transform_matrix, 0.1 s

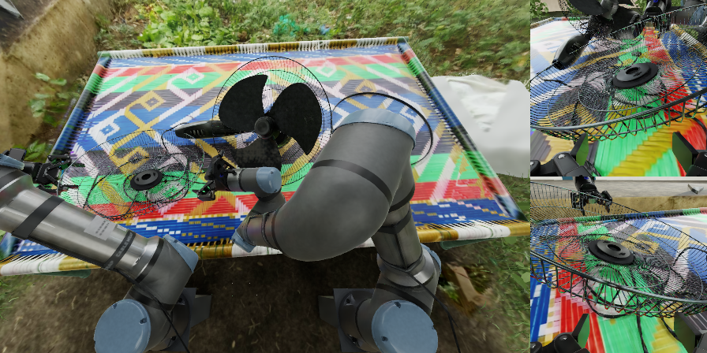R 428 243 96, 23 86 -45, 97 -24 3, 88. L 443 676 101, 15 -88 -45, -99 -16 -3, 88. Camera 87 -5 754, 48 0 -88, 0 -100 0
right matrix: 0.086 0.970 0.227 0.428 0.443 -0.241 0.863 0.243 0.892 0.027 -0.451 0.096; gripper: 0.088
left matrix: 0.041 -0.987 0.155 0.443 -0.449 -0.157 -0.880 0.676 0.893 -0.033 -0.450 0.101; gripper: 0.088

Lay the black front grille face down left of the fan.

right matrix: 0.116 0.974 0.193 0.425 0.459 -0.225 0.860 0.246 0.881 -0.011 -0.473 0.083; gripper: 0.087
left matrix: 0.070 -0.991 0.110 0.443 -0.466 -0.130 -0.875 0.675 0.882 0.010 -0.471 0.085
